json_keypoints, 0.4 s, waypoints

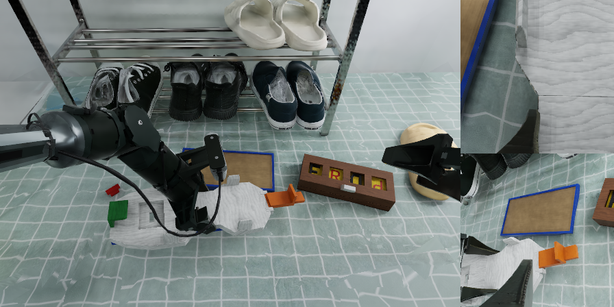R 258 -217 229, 66 51 -55, 10 -79 -61, 94. L 288 80 86, 5 -42 -90, -98 -19 3, 76. Camera 2 35 527, 69 0 -72, -1 -100 0
{"right": {"points": [179.3, -278.2, 294.7, 252.7, -172.1, 263.2, 264.1, -261.5, 193.9]}, "left": {"points": [281.5, 130.3, 194.3, 240.7, 70.6, 87.1, 334.9, 88.5, 84.3]}}

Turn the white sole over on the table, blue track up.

{"right": {"points": [182.0, -262.1, 312.0, 260.1, -154.5, 306.2, 257.1, -219.1, 210.9]}, "left": {"points": [294.6, 121.6, 243.3, 261.8, 45.7, 149.6, 323.5, 73.3, 131.8]}}
